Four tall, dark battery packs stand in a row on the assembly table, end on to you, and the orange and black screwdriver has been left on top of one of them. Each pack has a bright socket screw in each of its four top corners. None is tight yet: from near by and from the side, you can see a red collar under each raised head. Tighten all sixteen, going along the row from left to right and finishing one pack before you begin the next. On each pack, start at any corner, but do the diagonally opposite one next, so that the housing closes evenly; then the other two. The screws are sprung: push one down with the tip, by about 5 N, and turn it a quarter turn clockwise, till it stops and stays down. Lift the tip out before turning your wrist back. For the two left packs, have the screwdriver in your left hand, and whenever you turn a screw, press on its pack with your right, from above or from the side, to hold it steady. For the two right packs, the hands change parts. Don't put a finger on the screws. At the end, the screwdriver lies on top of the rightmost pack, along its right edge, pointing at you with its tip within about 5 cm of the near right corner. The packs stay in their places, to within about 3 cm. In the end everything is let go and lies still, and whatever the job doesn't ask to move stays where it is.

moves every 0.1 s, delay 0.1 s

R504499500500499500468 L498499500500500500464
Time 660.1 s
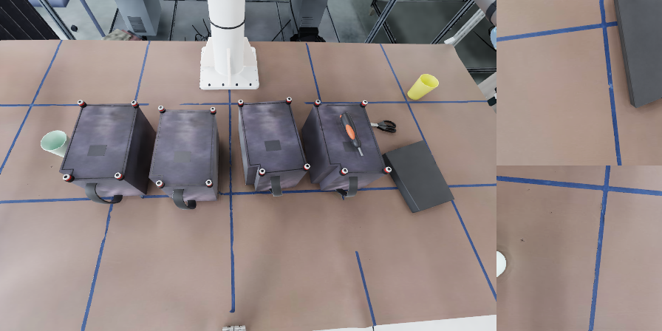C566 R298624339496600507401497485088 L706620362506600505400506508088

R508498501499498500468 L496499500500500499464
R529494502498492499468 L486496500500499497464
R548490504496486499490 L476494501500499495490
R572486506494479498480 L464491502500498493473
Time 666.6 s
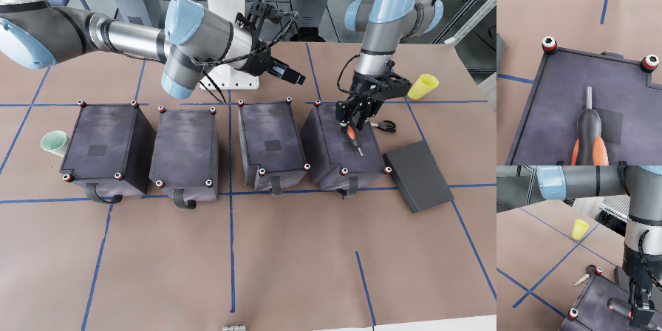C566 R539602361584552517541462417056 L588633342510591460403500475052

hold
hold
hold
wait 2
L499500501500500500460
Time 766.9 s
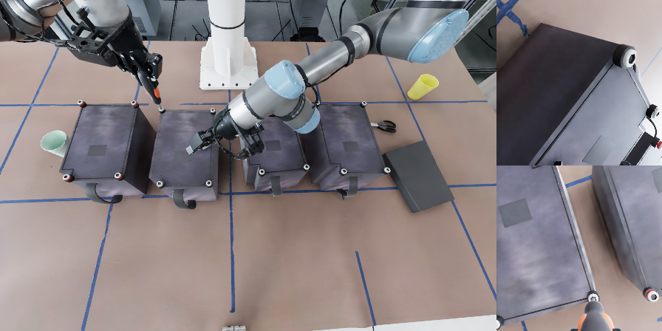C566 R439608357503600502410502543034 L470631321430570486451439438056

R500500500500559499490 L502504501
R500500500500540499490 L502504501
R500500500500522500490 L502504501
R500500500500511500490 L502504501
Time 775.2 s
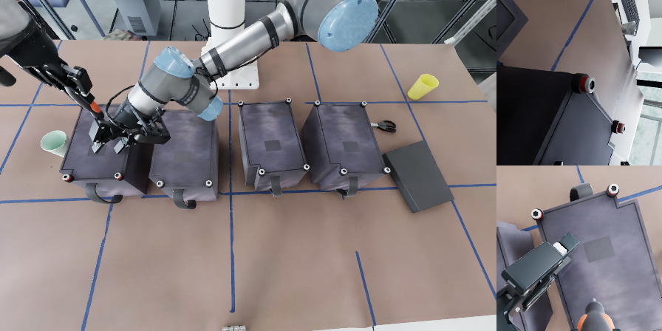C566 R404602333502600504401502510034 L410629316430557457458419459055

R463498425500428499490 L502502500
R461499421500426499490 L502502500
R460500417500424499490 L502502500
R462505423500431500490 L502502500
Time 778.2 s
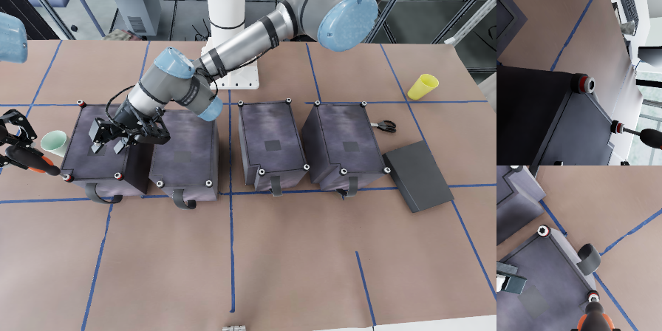C566 R387607298498600503445502416034 L409629316430557457459418460055

R500502500 L502505501
L502505501
L502504501
L502504501
L502504501
L502505501
L502504501
R500502500500510499490 L502505501
R500504499500520499490 L502505501
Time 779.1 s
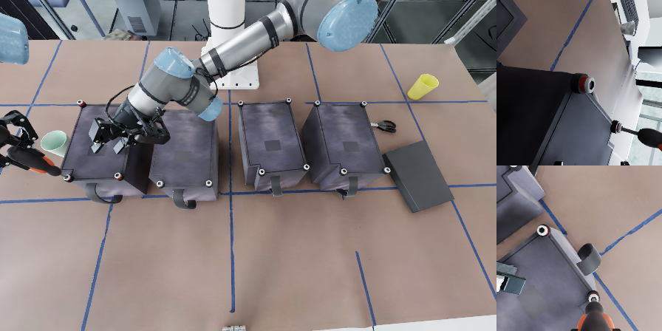C566 R387608298498600504445502417034 L409629316430557457459418460055

R501504499500545499490 L502505501
R501503498500566500490 L502504501
R501502498501584500490 L502504501
R500502498501595500490 L502504501
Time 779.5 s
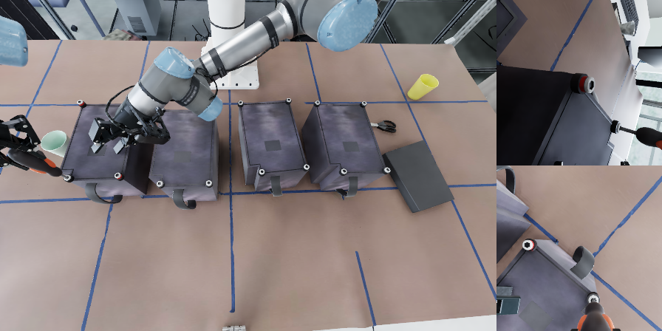C566 R388608298500600503417502444034 L409629316430557457459418460055

R499502498501602500490 L502504501
R499502498501607500490 L502505501
R498502499501612500490 L502505501
R498502499501618499490 L502504501
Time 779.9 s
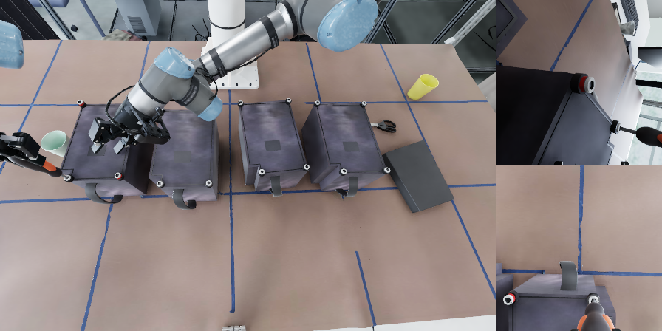C566 R388608298502600503401502510034 L409629316430557457459418460055

R498502500501598499490 L502504501
R499502500501578499490 L502504501
R499502501501558499490 L502504501
R499501501501539500490 L502504501
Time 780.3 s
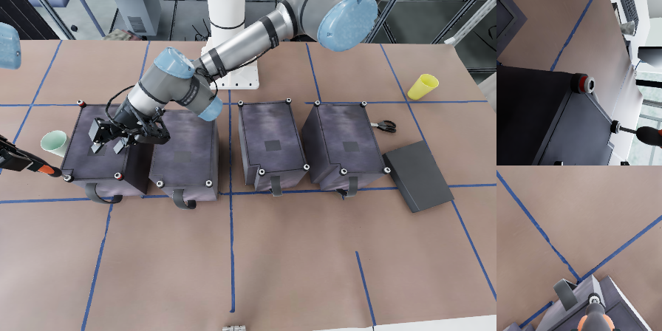C566 R388608297504600501428502569034 L409629316430557457459418460055

R500500500500500500490 L502505501
R500500500500500500490 L502505501
R500499500500496500490 L502505501
R500498500 L502504501
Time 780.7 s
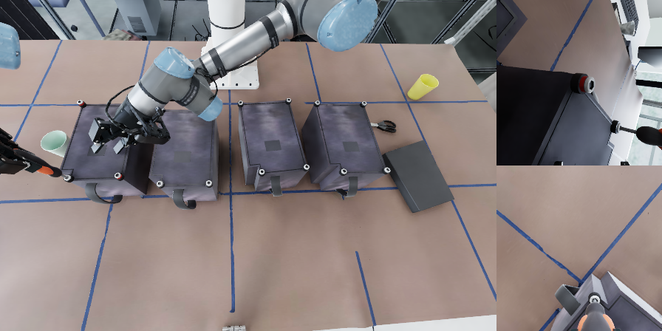C566 R388608297504600501432502573034 L409629316430557457459418460055

R500497500 L502504501
R500496500 L503504501
R500496500 L503504501
R500496500 L503504501
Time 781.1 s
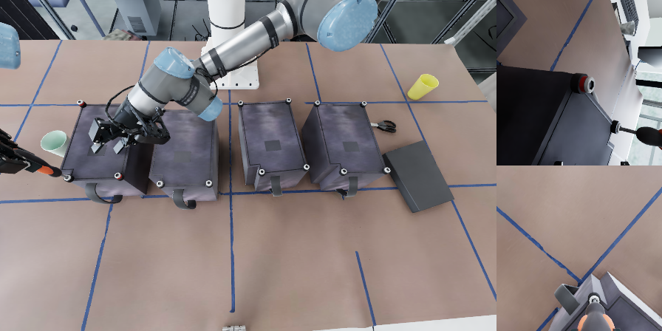C566 R387608297504600501431502572034 L409629316430557457459418460055

R501497500 L502504501
R501497500 L502504501
R501498500 L502504501
R501498500 L502504501
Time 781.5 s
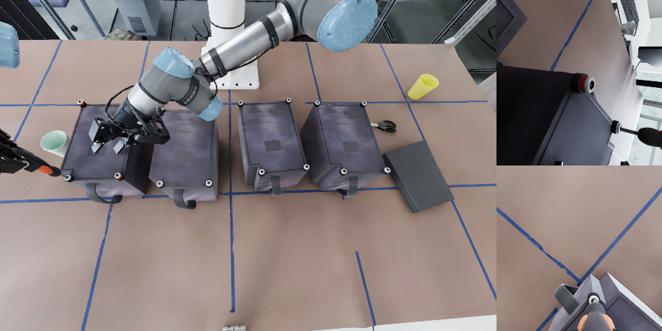C566 R387608297504600501431502572034 L409629316430557457459418460055

L502504501
L502504501
L502504501
L502504501
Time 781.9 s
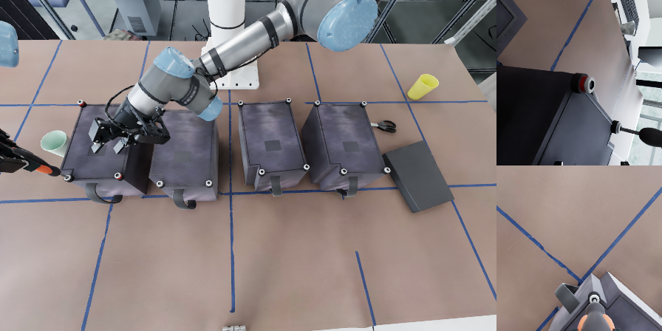C566 R388607297504600501431502572034 L409629316430557457459418460055

L502504501
R500500500 L502504501
R500499500 L502504501
R500493500500494500490 L502504501
R500487500500488500490 L502504501
R499486501500468500490 L502504501
R499487501500450500490 L502504501
R499491502499434500490 L502504501
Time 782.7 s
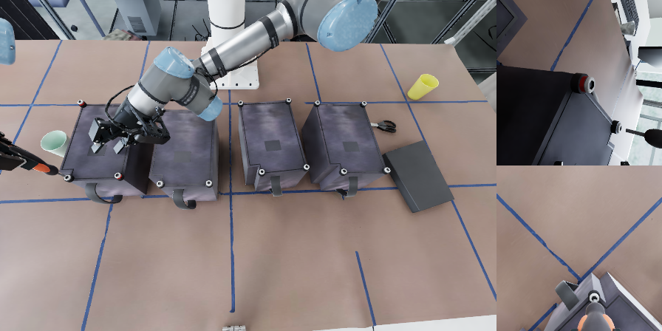C566 R387605297504600501420502560034 L409629316430557457459418460055

R499494502499424499490 L502504501
R500497502499419499490 L502504501
R500499502500416499490 L502504501
R499501502500414500490 L502504501
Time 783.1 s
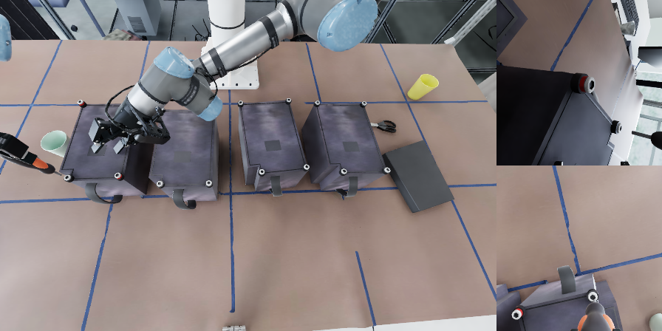C566 R387603298503600503400503501034 L409629316430557457459418460055

R499502502500413500490 L502504501
R499506502500418500490 L502504501
R499508502500424500490 L502504501
R499508502500444500490 L502504501
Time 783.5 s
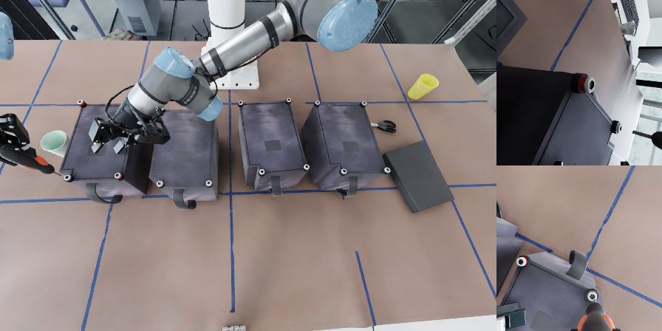C566 R387604298501600504422503437034 L409629316430557457459418460055

R500508501500463500490 L502504501
R500506501500480500490 L502504501
R499505501500490500490 L502504501
R499504501500495500490 L502504501
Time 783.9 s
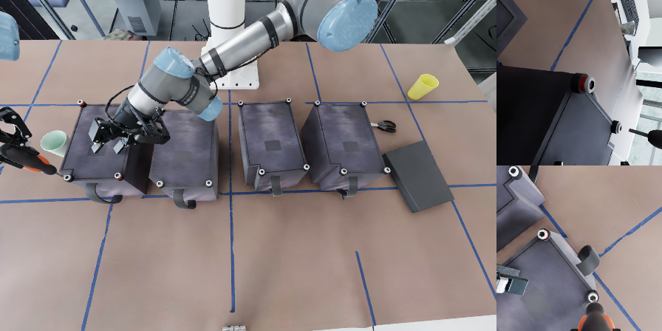C566 R387605298500600504444503417034 L409629316430557457459418460055

R499503501 L502504501
R499502501 L502504501
R499502501 L502504501
L502504501
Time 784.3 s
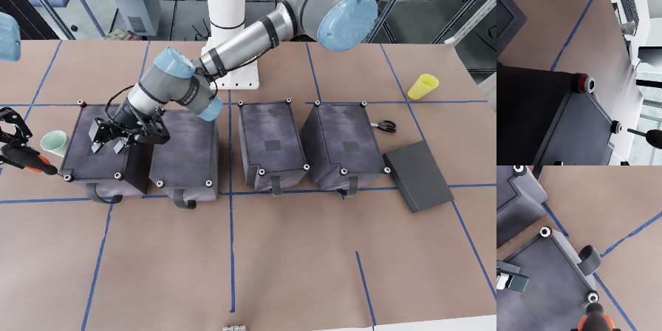C566 R387605298500600504446503416034 L409629316430557457459418460055

L502504501
L502504501
L502504501
L502504501
R502501500 L502504501
R503502500 L502504501
R503504500 L502504501
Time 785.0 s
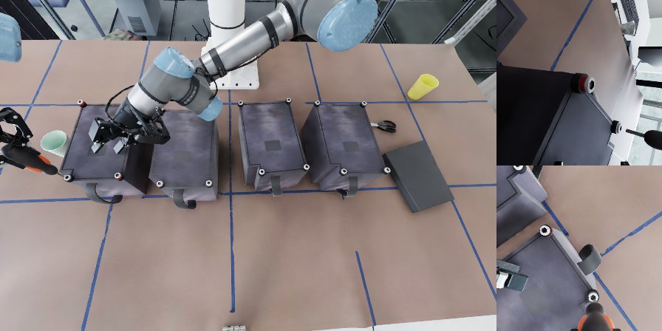C566 R387606298500600504446503416034 L409629316430557457459418460055

R502505500 L502504501
R501505500 L502504501
R500505500 L502504501
R500504500 L502504501
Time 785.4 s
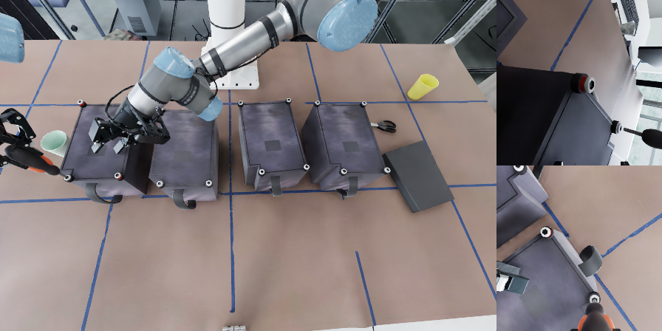C566 R388607298500600504446503416034 L409629316430557457459418460055

R500503499 L502504501
R500503499 L502504501
R499503499 L502504501
R499502500 L502504501
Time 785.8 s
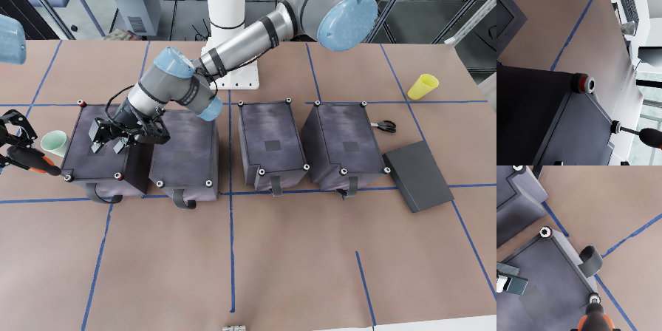C566 R388607298500600504446503416034 L409629316430557457459418460055

L502504501
L502504501
L502504501
L502504501
L502504501
L502504501
L502504501
R501501499500510500490 L502504501
R501503499500521500490 L502504501
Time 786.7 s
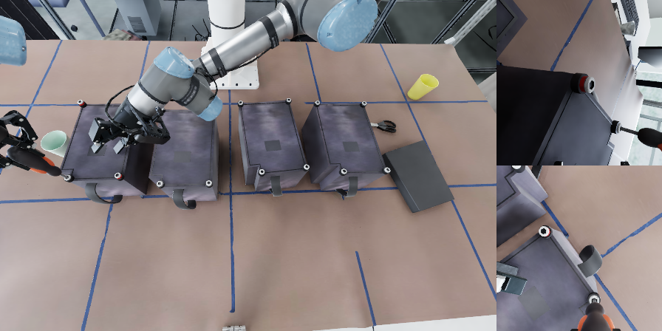C566 R387608298500600504446503416034 L409629316430557457459418460055

R501503499500545500490 L502504501
R501503498500567500490 L502504501
R501502498500585500490 L502504501
R500501497500596500490 L502504501
